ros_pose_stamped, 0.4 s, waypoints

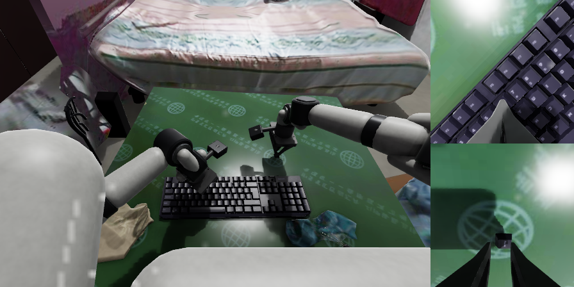R 565 -168 31, 0 0 -100, 100 2 0, 19. L 427 82 37, 27 -23 -94, -70 -72 -2, 0. Base. Camera 65 58 582, 70 -1 -72, 0 -100 1
right_pose: {position: {x: 0.5646, y: -0.1684, z: 0.0306}, orientation: {x: 0.699, y: 0.715, z: 0.000, w: 0.002}}
right_gripper: {position: 0.0195}
left_pose: {position: {x: 0.4266, y: 0.0819, z: 0.0370}, orientation: {x: 0.910, y: -0.373, z: 0.170, w: 0.058}}
left_gripper: {position: 0.0000}
base: {forward: 0.0000, left: 0.0000, turn_left: 0.000}

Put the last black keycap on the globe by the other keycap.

right_pose: {position: {x: 0.5233, y: -0.1450, z: 0.0731}, orientation: {x: 0.696, y: 0.718, z: -0.001, w: 0.002}}
right_gripper: {position: 0.0191}
left_pose: {position: {x: 0.4191, y: 0.0837, z: 0.0281}, orientation: {x: 0.913, y: -0.371, z: 0.158, w: 0.058}}
base: {forward: -0.0001, left: -0.0001, turn_left: -0.001}
